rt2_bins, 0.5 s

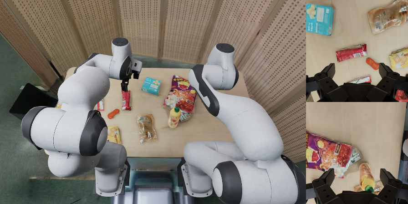R 327 -254 315, -1 2 -100, -100 2 1, 85. L 423 158 262, 2 2 -100, -99 15 -2, 85. Camera -194 15 1151, 49 0 -87, 0 -100 1

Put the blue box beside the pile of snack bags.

0 128 128 128 128 128 128 0 165 91 102 128 129 114 0
